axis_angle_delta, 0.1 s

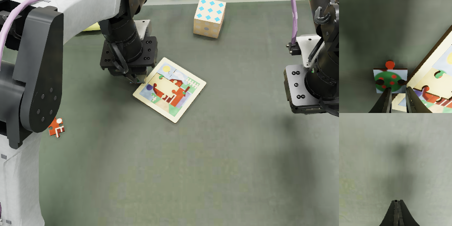R 250 -213 131, 2 0 -100, 8 -100 0, 0. L 366 80 20, -11 -13 -99, -4 -99 14, 14. Camera -18 -13 718, 40 4 -92, 2 -100 -3

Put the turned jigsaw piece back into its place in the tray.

right position: 0.0 0.0 0.0
left position: -0.2 -0.1 0.0; rotation: -0.18 0.94 -0.27 0.5; gripper: 0.6
